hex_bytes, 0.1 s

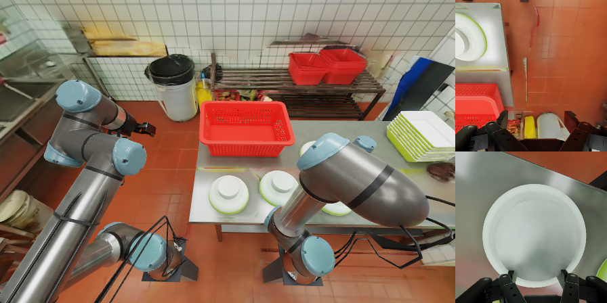R 559 850 478, 0 100 0, -94 0 -35, 64. L -344 501 494, 0 88 47, -100 -1 2, 88. Camera 932, 0 78 63, 100 1 0

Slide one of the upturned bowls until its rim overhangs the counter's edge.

84D7FF7FF800800800433800800800800800800000
